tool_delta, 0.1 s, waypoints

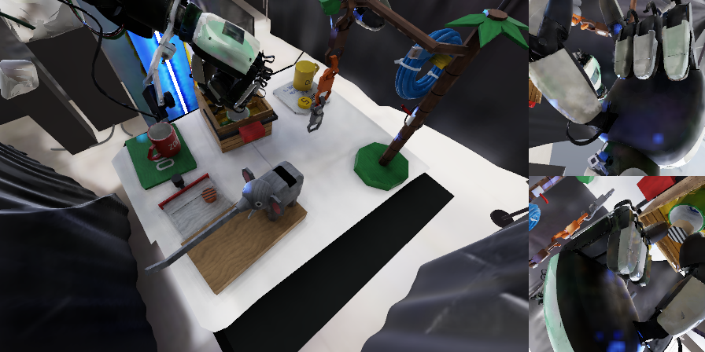R -56 307 355, 1 97 23, -98 -4 21, 20, tips 15 95 77, 16 48 80, 15 73 13, 34 72 4, 50 73 -9. L 186 185 408, -9 74 -67, -24 -66 -71, 33, tips 35 -105 68, 35 -44 70, 19 -73 9, 32 -72 -5, 47 -70 -19. Camera 402, 2 85 52, 100 -2 0

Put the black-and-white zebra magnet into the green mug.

R490498501500499497480t500500500i500500500l500500500 L500501500500501500504t500502500i500498499
